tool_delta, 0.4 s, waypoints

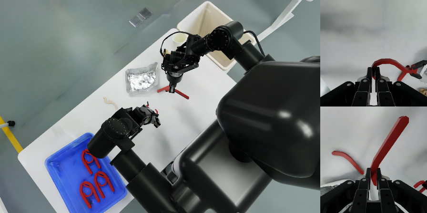R 60 975 362, -5 99 -14, -16 -15 -98, 13. L -26 994 223, 27 93 24, -63 -2 77, 8. Camera 1121, 0 96 26, 100 0 0

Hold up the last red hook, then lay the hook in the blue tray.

R500501495503505466487 L479488501506499522492
